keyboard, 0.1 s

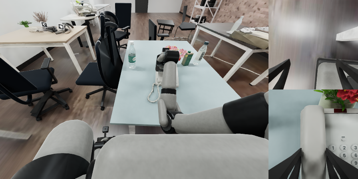R 195 384 577, 12 71 69, 99 -1 -15, 45. L -216 846 239, -4 91 42, 100 0 9, 89. Base. Camera 478, 0 72 69, 100 0 0

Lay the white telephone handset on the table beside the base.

R> x45
